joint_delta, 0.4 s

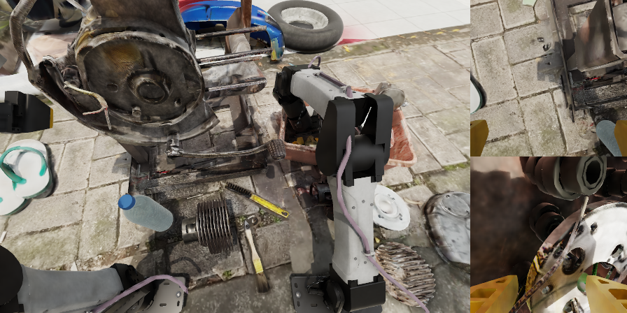R joints 9 141 121 -88 30 32, 417 -246 52, -18 -54 -82, -24 -79 57, 49. L joints 40 92 113 -90 19 37, 282 393 313, 48 -2 -88, -2 -100 2, 94. Camera 53 3 565, 51 1 -86, 0 -100 -1

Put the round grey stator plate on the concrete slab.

R497483485499520500501
